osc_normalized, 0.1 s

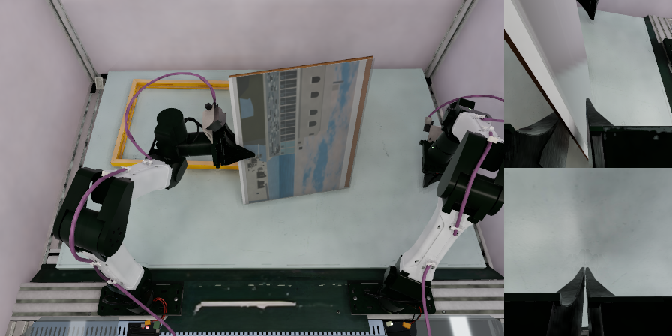R 313 -457 28, 5 -1 -100, -19 -98 0, 0. L 315 34 193, 7 -100 -2, -99 -8 12, 12. Camera -175 19 946, 50 1 -86, 0 -100 -1

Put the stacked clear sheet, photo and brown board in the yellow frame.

[0.000, 0.000, 0.000, 0.000, 0.000, 0.000, 1.00, 0.000, 0.000, 0.000, 0.000, 0.000, 0.000, 1.00]
